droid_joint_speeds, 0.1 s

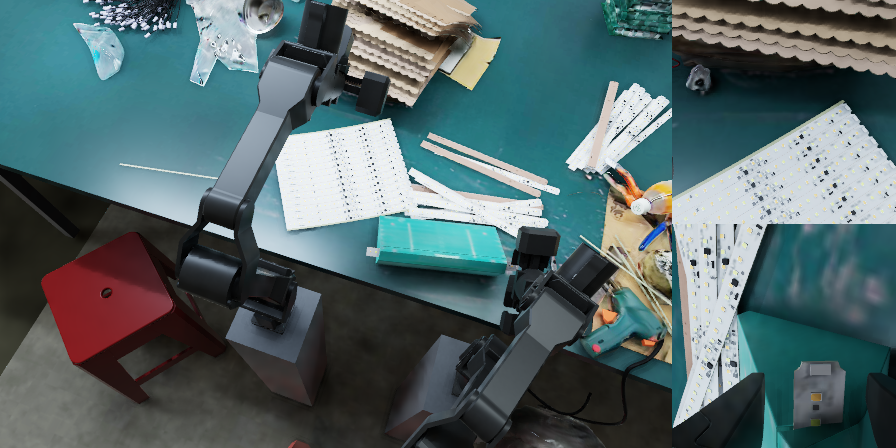R joints -25 38 21 -39 -24 60, 203 -207 85, 64 14 -75, -74 -16 -66, 33. L joints -1 71 73 -45 -1 0, 353 183 272, 73 -1 -69, -2 -100 -1, 86. Camera -201 -2 888, 43 15 -89, 33 -94 0

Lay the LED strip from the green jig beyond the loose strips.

[0.14, 0.06, -0.05, 0.12, 0.10, 0.13, 0.61, 0.00, 0.00, 0.00, 0.00, 0.00, 0.00, 0.00]
